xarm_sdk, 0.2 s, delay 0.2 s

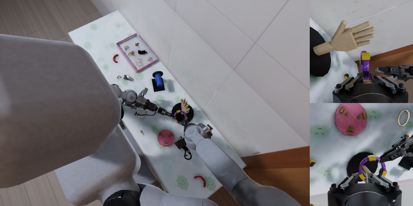R 395 -55 166, 28 37 -89, -15 93 34, 19. L 375 15 133, 54 -83 -11, -19 -25 95, 14. Camera 107 -174 1105, 21 31 -93, 83 -56 0
right.set_servo_cartesian([394.7, -54.9, 165.7, 158.8, 18.2, -177.8])
right.set_gripper_position(185)
left.set_servo_cartesian([374.7, 15.4, 132.7, 96.9, -17.1, 30.9])
left.set_gripper_position(137)

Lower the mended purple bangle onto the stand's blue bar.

right.set_servo_cartesian([395.1, -56.9, 164.9, 159.1, 18.1, -178.0])
right.set_gripper_position(188)
left.set_servo_cartesian([374.3, 17.0, 132.0, 97.8, -17.5, 30.7])
left.set_gripper_position(0)
